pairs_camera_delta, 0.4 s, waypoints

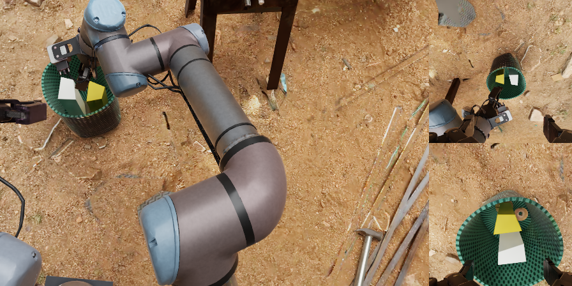R -340 -192 1058, -42 20 88, -17 94 -29, 87. L -341 -65 673, -5 -20 98, -99 -8 -6, 88. Camera 1307, 8 -27 -96

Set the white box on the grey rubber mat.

R: position x=-76 y=+15 z=+46 rotation rx=+0.1 ry=-0.7 rz=-4.7
